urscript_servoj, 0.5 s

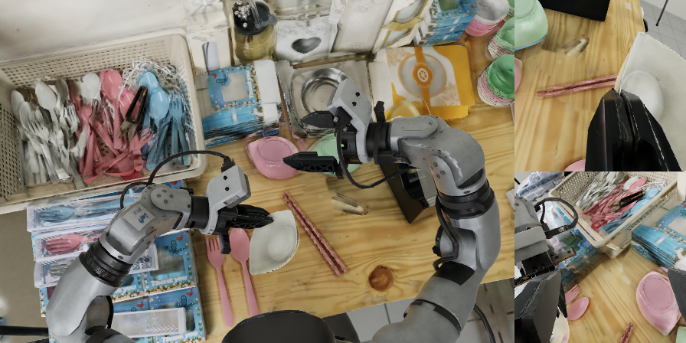R joints -64 -57 5 5 73 78 37, 326 -81 203, 30 85 -42, 77 -48 -41, 79. L joints -68 57 -45 -10 -73 51 -44, 235 -16 119, -17 -88 -44, -92 -2 39, 2. Camera 106 23 907, 25 -5 -97, -18 -98 0
servoj([-1.1124, -0.9921, 0.0884, 0.0791, 1.2668, 1.3678, 0.6381]) # right
rq_move(3) # right
servoj([-1.1807, 0.9953, -0.7868, -0.1824, -1.2826, 0.8928, -0.7608]) # left
rq_move(250) # left

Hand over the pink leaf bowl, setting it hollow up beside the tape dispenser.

servoj([-1.2270, -0.9673, 0.4306, 0.0536, 1.0790, 1.2820, 0.6155]) # right
rq_move(0) # right
servoj([-1.3359, 0.7723, -0.8958, -0.2770, -1.4315, 1.2273, -0.3520]) # left
rq_move(255) # left
